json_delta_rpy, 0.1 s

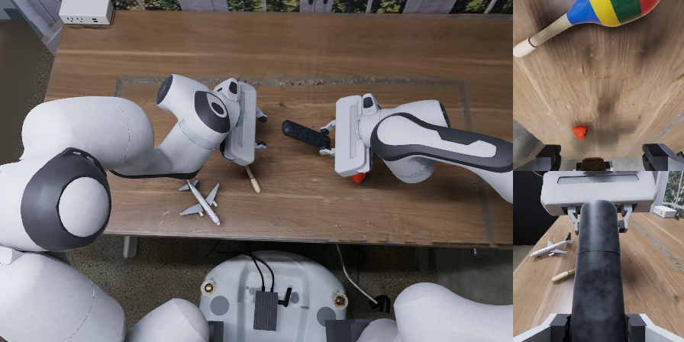R 494 -117 127, 7 81 -58, 100 -10 -2, 40. L 514 42 139, -2 -72 -69, 100 -4 2, 61. Camera 65 57 1065, 35 0 -94, -1 -100 0

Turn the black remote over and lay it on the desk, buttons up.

{"right": {"position": {"x": -4.8, "y": 7.7, "z": 6.2}, "rotation": {"roll": 3.7, "pitch": -0.5, "yaw": 0.3}, "grip": 0.46}, "left": {"position": {"x": -5.4, "y": 6.5, "z": 7.3}, "rotation": {"roll": -4.2, "pitch": 0.3, "yaw": 0.4}}}
